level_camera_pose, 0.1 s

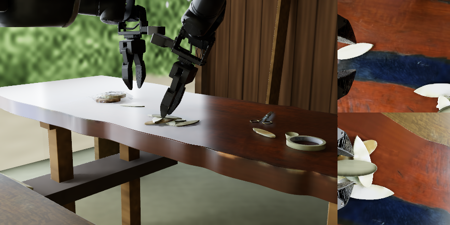R -7 273 1212, -36 92 14, 38 1 93, 42. L -120 223 1421, 4 100 -4, -56 -1 -83, 42. Camera 300, 0 22 98, 100 0 0
R498568553464592514538501593042 L470556605504600496444499417042

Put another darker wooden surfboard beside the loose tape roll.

R498569553464592514538501593042 L470556605504600496444499417043
